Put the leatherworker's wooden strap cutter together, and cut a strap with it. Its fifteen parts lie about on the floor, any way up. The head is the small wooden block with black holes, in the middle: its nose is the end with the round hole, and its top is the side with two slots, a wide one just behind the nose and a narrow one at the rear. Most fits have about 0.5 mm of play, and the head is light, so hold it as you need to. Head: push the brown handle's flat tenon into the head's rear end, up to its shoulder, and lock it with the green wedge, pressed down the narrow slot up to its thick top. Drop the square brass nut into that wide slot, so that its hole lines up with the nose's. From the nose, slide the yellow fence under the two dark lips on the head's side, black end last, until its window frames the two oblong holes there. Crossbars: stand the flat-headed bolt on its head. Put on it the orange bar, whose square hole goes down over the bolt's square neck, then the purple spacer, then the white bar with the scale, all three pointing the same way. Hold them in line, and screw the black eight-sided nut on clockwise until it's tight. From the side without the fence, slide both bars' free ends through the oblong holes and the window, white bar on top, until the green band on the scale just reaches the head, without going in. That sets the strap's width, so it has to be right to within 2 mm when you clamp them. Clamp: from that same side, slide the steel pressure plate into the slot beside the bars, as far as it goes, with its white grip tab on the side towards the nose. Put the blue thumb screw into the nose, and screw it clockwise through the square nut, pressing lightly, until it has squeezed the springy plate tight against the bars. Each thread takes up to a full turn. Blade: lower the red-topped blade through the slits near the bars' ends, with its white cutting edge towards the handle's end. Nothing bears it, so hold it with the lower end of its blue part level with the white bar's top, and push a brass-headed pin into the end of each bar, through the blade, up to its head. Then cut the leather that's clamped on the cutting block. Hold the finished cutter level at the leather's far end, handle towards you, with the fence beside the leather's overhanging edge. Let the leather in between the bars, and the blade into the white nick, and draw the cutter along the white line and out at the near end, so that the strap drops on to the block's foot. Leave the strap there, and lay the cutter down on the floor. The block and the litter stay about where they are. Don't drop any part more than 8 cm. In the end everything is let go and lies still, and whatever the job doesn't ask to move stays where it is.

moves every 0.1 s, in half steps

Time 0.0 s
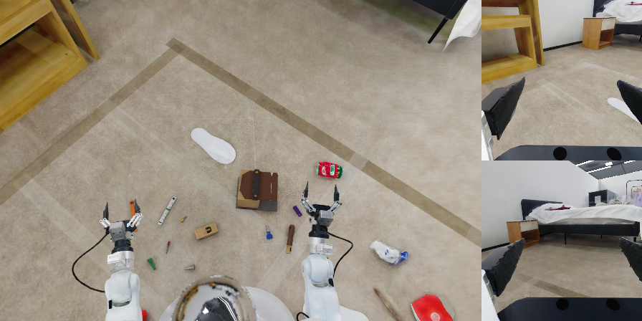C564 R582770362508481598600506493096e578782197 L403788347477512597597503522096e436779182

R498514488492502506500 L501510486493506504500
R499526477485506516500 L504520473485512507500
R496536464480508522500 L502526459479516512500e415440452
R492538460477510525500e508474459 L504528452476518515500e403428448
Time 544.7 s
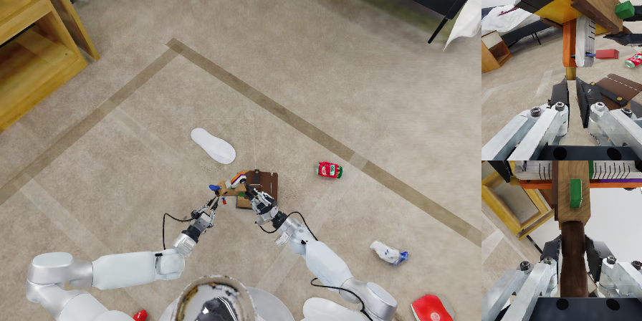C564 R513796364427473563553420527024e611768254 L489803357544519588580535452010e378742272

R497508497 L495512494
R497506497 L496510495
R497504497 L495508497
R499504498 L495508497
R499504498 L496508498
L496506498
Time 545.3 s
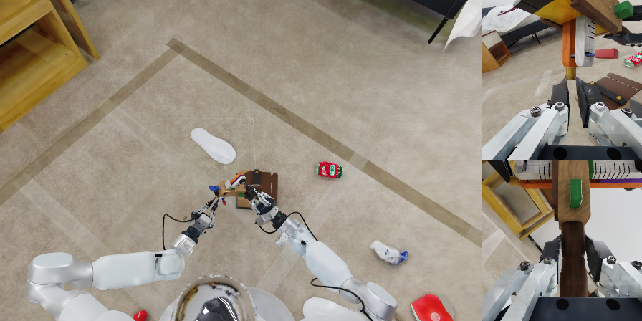C564 R513797364427473563553420527024e611768254 L489804356545519588580535452010e378742271

L496506498
L496504498
hold
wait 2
L498502501500500500515
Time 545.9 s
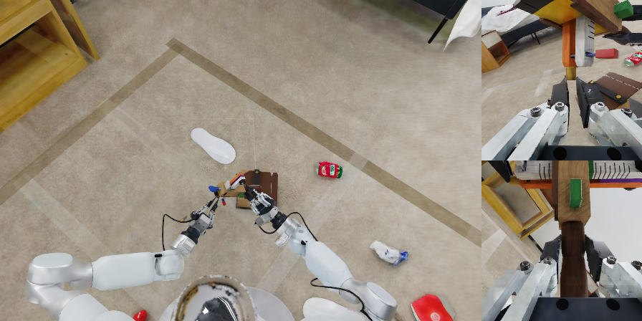C564 R512797364427474563552420528024e611768254 L489804356545519587580535452011e378742271

L498502501500500500515
L498502501500500500512
R505490506 L496506501498498501505
R505490506 L496504501
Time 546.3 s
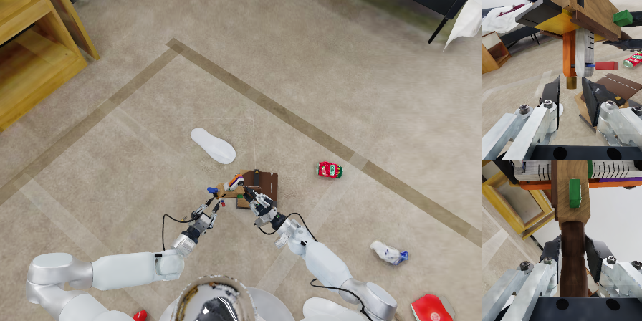C564 R512798363426475562552419529024e611768254 L489804356545518587580535451023e378742271

R504490505 L496504501
R504490505 L497504500
R503494503 L484510487
R503496503 L472518474
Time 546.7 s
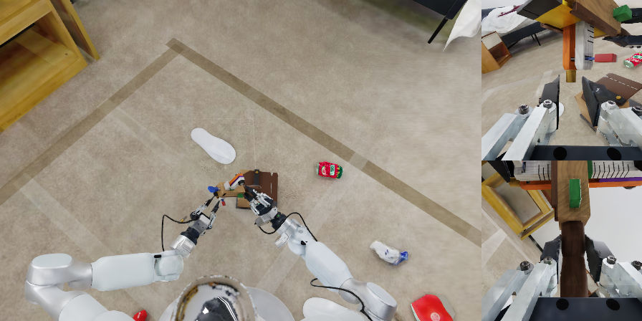C564 R512797364427474563552420528024e611768254 L487804355545518588580535452024e377742270

L459534461
L456540454
L460536466496500501500
L462548483488500505509
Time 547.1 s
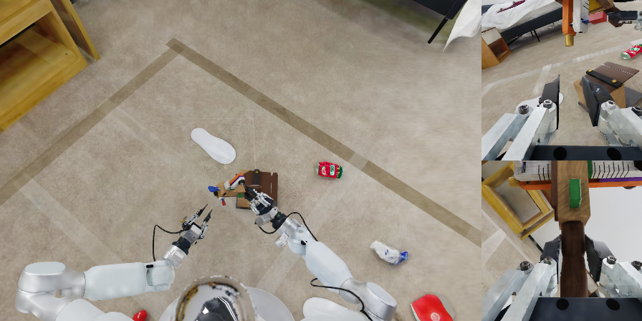C564 R512797364427474563552420528024e611768254 L480811347545520587580534450025e374740265

L461558494481498506509
L453566498478498508507
L457562502478500508500
L457564508478498508500
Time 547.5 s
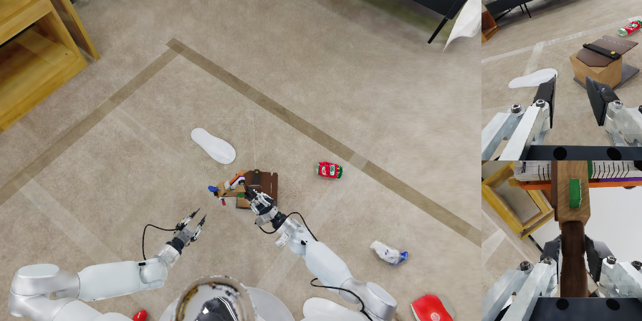C564 R512797364427474563552420528024e611768254 L472824346543536583579529446032e372737263

L458564509478498508500
L473540505487500506500
L470538507487500506500
L465556506478500508500
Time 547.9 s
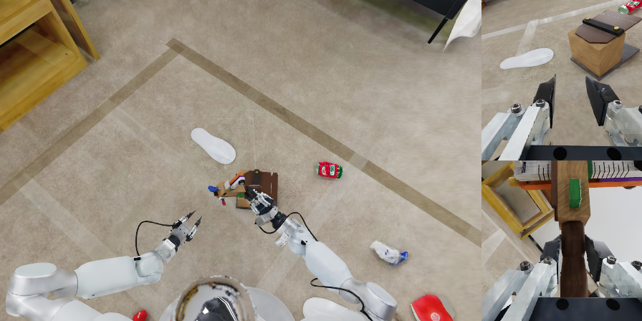C564 R512797364427474563552420528024e611768254 L468833346542546578578525443032e371736263

L454564510477498509500
L470538507487498506500
L471540506487498506500
L467556504480500507500
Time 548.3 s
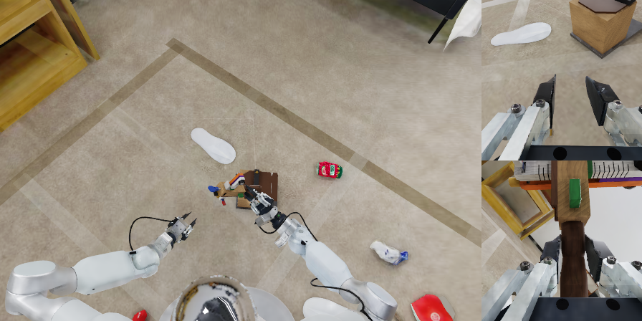C564 R512797364427474563552420528024e611768254 L460845346539561569577519440032e371735265

L458564509478500508500
L472538511487500506500
L472538511487498506500
L468554506480498507500
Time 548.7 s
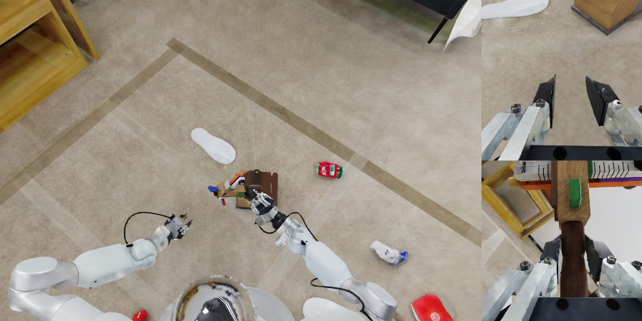C564 R512797364427474563552420528024e611768254 L454855347536571561577514438032e372735267

L459564511478500508500
L471538512487500506500
L468538512487498506500
L470550505481498506500
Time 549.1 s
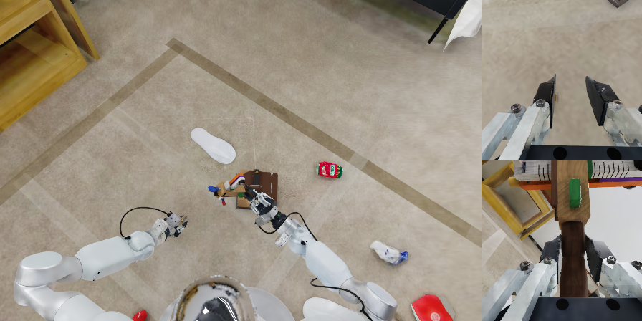C564 R512797364427474563552420528024e611768254 L449865347533580551577509436032e374736270

L465550511482500507500
L469540510485500504500
L480522507493498504500
L483520504493498504500
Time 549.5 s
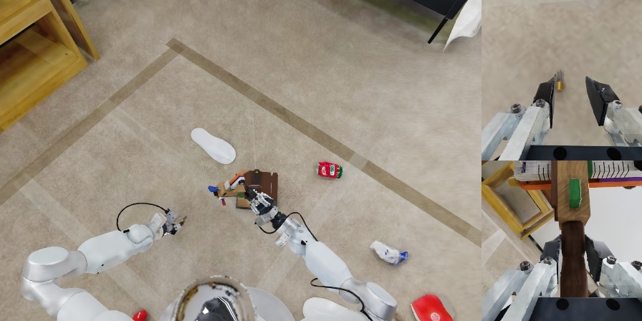C564 R512797364427474563552420528024e611768254 L444872348530585543577505436032e377738274

L487522503491500502500
L484520506493500504500
L484518503495500504500
L488516502494500502500
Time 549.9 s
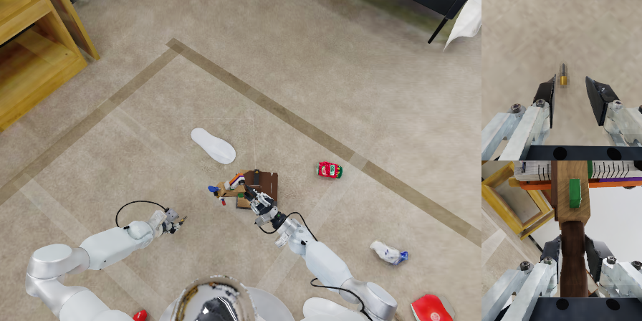C564 R512797364427474563552420528024e611768254 L442875348529587539577503436032e379739275

L490516501494500502500
L488514502494500502500
L488514502
L490512503497500503500
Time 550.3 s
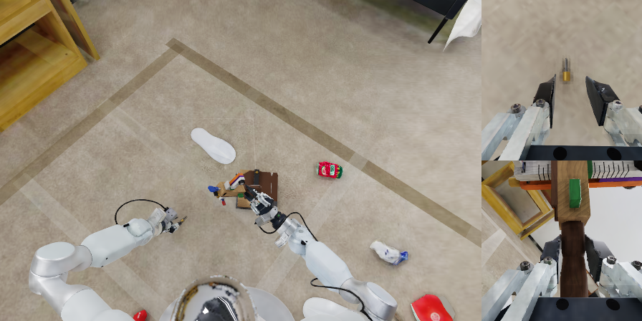C564 R512797364427474563552420528024e611768254 L440878349528589536577502436032e380739277

L494506500
L497504497
hold
hold
L500524503503500497500
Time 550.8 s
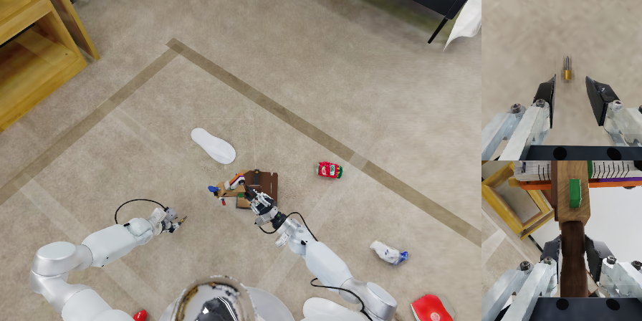C564 R512797364427474563552420528024e611768254 L440879349528589536576502436032e381740277

L501548504505502496500
L500556500
L497548503502500499500
L498532504
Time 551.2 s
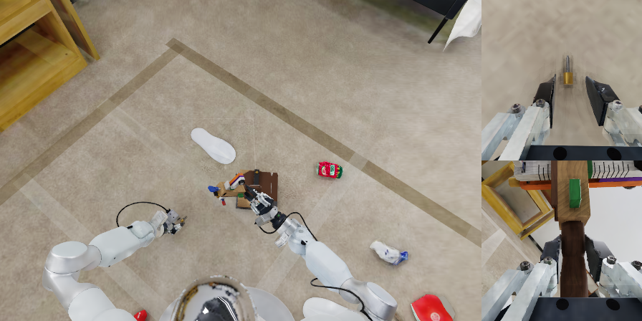C564 R512797364427474563552420528024e611768254 L442887350531587538576501435032e385746279

L496524501
L498510504498500501468
L498502501500500500468
L498500501500500500477
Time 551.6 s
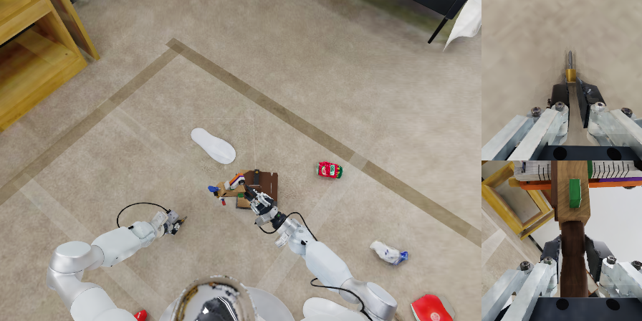C564 R512797364427474563552420528024e611768254 L441890350531587538576501435010e386748279

L498500501500500500491
L497500500500498500491
L497500500500498500491
L499472498
L500444497
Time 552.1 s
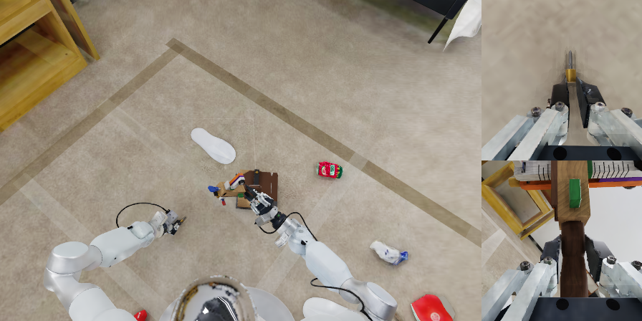C564 R512797364427474563552420528024e611768254 L440887349530588537576501436010e384746278

L518414503513502497491
L538402499523502491491
L556408486528502487491
L562414489534502487491
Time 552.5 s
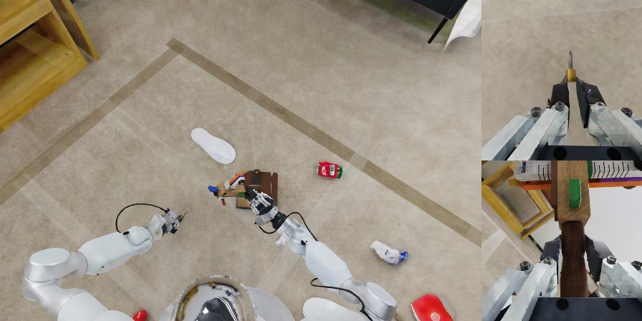C564 R512797364427474563552420528024e611768254 L447868351534578553576510436010e377739272

L566418486534502484491
L563422481534502484491
L557422483535502486491
L557422483534502487491
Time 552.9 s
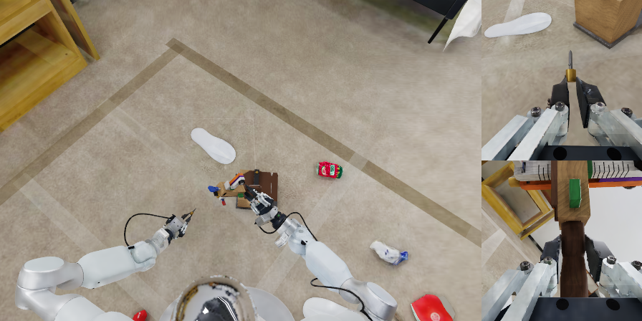C564 R512797364427474563552420528024e611768254 L459851351542557571577520439010e374739267

L555424485532502486491
L556422486534502484491
L555424487534502487491
L558422488534502487491
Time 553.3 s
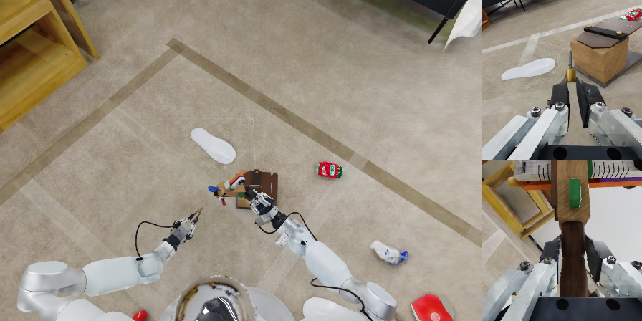C564 R512797364427474563552420528024e611768254 L470834350547533582578528444010e375743266

L558420490535502486491
L556422489534502484491
L552428493528500487491
L547432500523500491491
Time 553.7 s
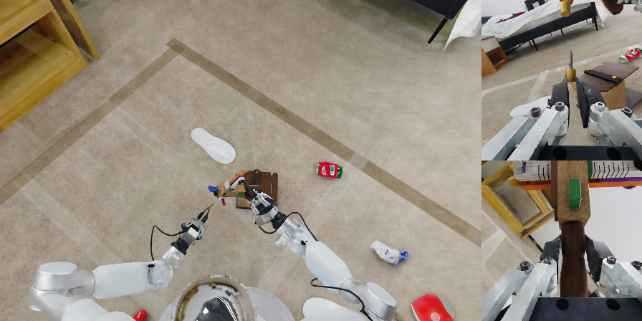C564 R512797364427474563552420528024e611768254 L480820349550511586580533450010e378748266

L541438505515500493491
L535448510506500495491
L521468506
L511484504
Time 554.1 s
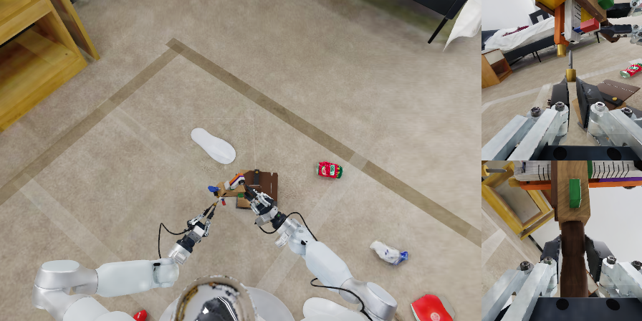C564 R512797364427474563552420528024e611768254 L486810351550503586581534452010e379749268

hold
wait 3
L504496502
L507494502
L510492502
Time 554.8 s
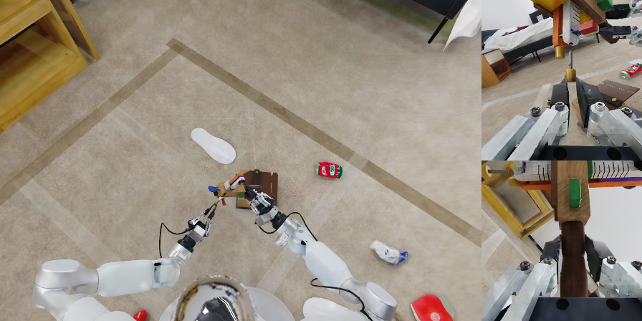C564 R512797364427474563552420528024e611768254 L487809351550503586581534452010e380749268

L508490504
L504492502
L501496502
hold
